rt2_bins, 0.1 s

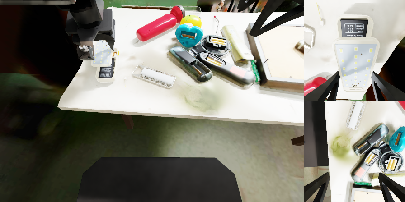R 479 -154 193, 2 27 -96, 100 -7 0, 84. L 553 172 68, 22 2 -97, -7 100 0, 55. Base. Camera 218 26 326, 51 0 -86, 0 -100 0

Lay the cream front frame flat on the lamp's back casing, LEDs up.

0 128 128 128 128 128 128 39 124 127 123 128 130 126 131 128 128 128
